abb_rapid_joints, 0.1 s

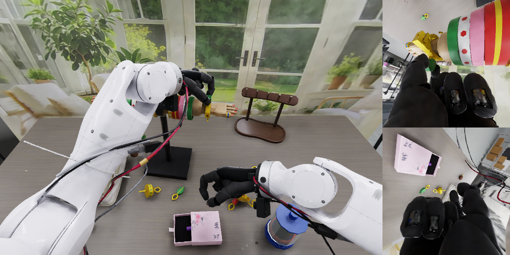R joints -64 -30 39 -113 8 2 25, 341 -48 205, -49 76 -42, -85 -33 41, 10, tips -11 -142 201, -2 -150 193, -10 -117 108, 4 -115 106, 15 -113 97. L joints 46 -87 -64 -80 56 4 -50, 592 -64 337, -12 -70 -71, 99 -12 -4, 15, tips -8 144 196, -1 154 181, -8 129 111, 4 125 96, 20 119 86. Camera 87 -21 690, 73 2 -68, 2 -100 -1
T_ROB_R: MoveAbsJ [-64.2,-30.5,38.7,-112.8,7.5,1.8,25.2], vmax, fine, tool0;
T_ROB_R: g_MoveTo 10.4;
T_ROB_R: Set_thumb [-10.8,-142.0,201.5];
T_ROB_R: Set_index [-1.6,-150.5,192.7];
T_ROB_R: Set_middle [-9.6,-117.4,108.1];
T_ROB_R: Set_ring [4.3,-115.4,106.5];
T_ROB_R: Set_little [15.2,-112.7,96.5];
T_ROB_L: MoveAbsJ [45.7,-87.4,-64.0,-80.4,55.7,4.0,-49.5], vmax, fine, tool0;
T_ROB_L: g_MoveTo 14.8;
T_ROB_L: Set_thumb [-8.3,143.8,195.8];
T_ROB_L: Set_index [-1.2,154.4,180.7];
T_ROB_L: Set_middle [-8.2,128.7,111.0];
T_ROB_L: Set_ring [4.3,125.2,96.5];
T_ROB_L: Set_little [20.3,118.6,86.3];

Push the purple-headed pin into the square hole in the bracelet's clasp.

T_ROB_R: MoveAbsJ [-61.7,-32.5,35.2,-116.0,-2.2,7.8,26.1], vmax, fine, tool0;
T_ROB_R: g_MoveTo 14.0;
T_ROB_R: Set_thumb [-10.4,-142.4,201.3];
T_ROB_R: Set_index [-1.4,-150.1,192.4];
T_ROB_R: Set_middle [-9.7,-117.5,108.0];
T_ROB_R: Set_little [15.1,-112.8,96.4];
T_ROB_L: g_MoveTo 0.0;
T_ROB_L: Set_thumb [-8.6,144.2,195.6];
T_ROB_L: Set_index [-1.2,154.5,180.8];
T_ROB_L: Set_middle [-8.1,128.7,111.0];
T_ROB_L: Set_ring [4.3,125.1,96.5];
T_ROB_L: Set_little [20.2,118.7,86.2];
